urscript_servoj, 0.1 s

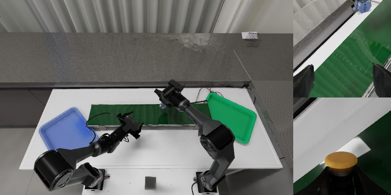R joints 35 105 -88 -18 61 79, 384 -83 169, 41 -4 -91, -54 -82 -21, 29. L joints -38 77 -18 -7 -34 28, 276 82 152, 78 -51 -35, -62 -67 -40, 74. Camera -102 13 907, 57 2 -82, 2 -100 -1
servoj([0.6150, 1.8395, -1.5384, -0.3078, 1.0563, 1.3705]) # right
rq_move(181) # right
servoj([-0.6659, 1.3499, -0.3066, -0.1145, -0.5933, 0.4907]) # left
rq_move(65) # left

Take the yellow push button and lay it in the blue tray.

servoj([0.7210, 1.8607, -1.5464, -0.4120, 1.0097, 1.6387]) # right
rq_move(255) # right
servoj([-0.7032, 1.3907, -0.3654, -0.1174, -0.6593, 0.5075]) # left
rq_move(68) # left
